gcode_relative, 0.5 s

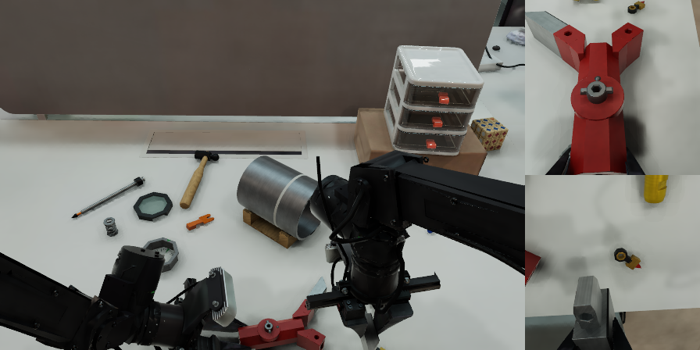R 272 -141 77, -10 -9 -99, 12 -99 8, 18. L 292 34 20, 14 -86 -49, -99 -16 0, 32. Camera -43 1 606, 77 0 -63, 0 -100 0

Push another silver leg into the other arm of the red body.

T1 G91 G1 X-13.9 Y8.0 Z-29.6 A0.9 B7.3 C36.1 S0.0
T2 G91 G1 X0.0 Y0.0 Z0.0 A0.0 B0.0 C0.0 S0.0
